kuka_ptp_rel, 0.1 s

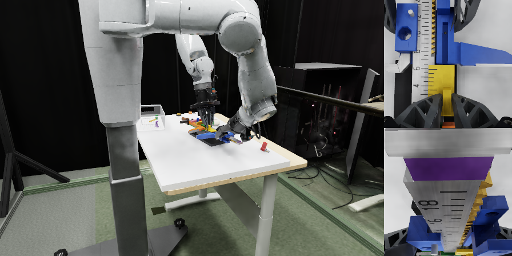R joints -3 -66 -52 -72 -111 21 -37, 398 -9 61, -13 71 -69, -98 -19 0, 67. L joints -22 -69 61 -106 -89 19 -6, 357 67 84, 5 -26 -96, -98 -19 0, 8. Camera -75 -883 422, 33 89 -32, 94 -35 0

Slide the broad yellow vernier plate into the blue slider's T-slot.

R: GRIP(25.4)
L: PTP_REL {A1 0.19, A2 -0.25, A3 -0.17, A4 0.19, A5 -0.17, A6 0.05, A7 0.05}
L: GRIP(0.0)
